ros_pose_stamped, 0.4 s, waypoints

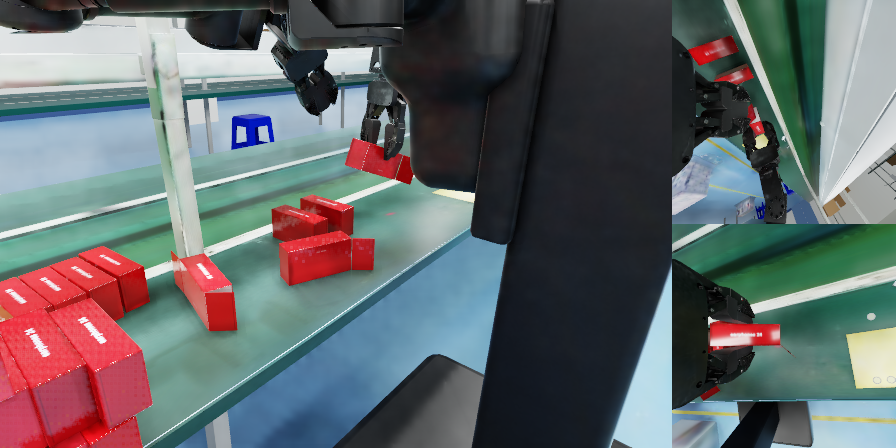R 295 -245 144, 4 11 -99, -99 17 -2, 40. L 320 -76 270, 22 -68 -70, -44 -71 55, 0. Camera -286 584 375, 60 -70 -38, -76 -65 1
right_pose: {position: {x: 0.2953, y: -0.2451, z: 0.1441}, orientation: {x: -0.645, y: 0.762, z: 0.027, w: 0.050}}
right_gripper: {position: 0.0398}
left_pose: {position: {x: 0.3204, y: -0.0761, z: 0.2699}, orientation: {x: 0.906, y: -0.173, z: 0.187, w: 0.338}}
left_gripper: {position: 0.0000}

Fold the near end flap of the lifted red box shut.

right_pose: {position: {x: 0.2939, y: -0.2310, z: 0.1664}, orientation: {x: -0.532, y: 0.836, z: 0.080, w: 0.104}}
right_gripper: {position: 0.0000}
left_pose: {position: {x: 0.3241, y: -0.0867, z: 0.2841}, orientation: {x: 0.888, y: -0.187, z: 0.202, w: 0.367}}
